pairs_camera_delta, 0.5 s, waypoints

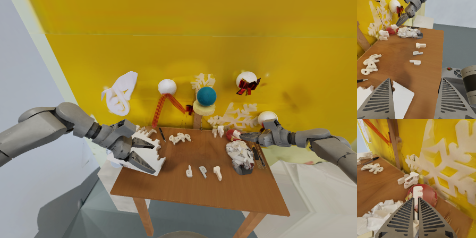R 379 102 856, -55 6 84, 76 -38 52, 9. L -111 166 612, 69 51 52, 16 59 -79, 119. Base. Camera 646, 0 -81 -59

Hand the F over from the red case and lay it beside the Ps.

R: position x=+15 y=-21 z=-38 rotation rx=-0.5 ry=+0.2 rz=-0.7 grip=-2 | L: position x=+0 y=+0 z=+0 rotation rx=+0.0 ry=-0.1 rz=+0.0 | base forward=+0 left=+0 turn_left=+0.0
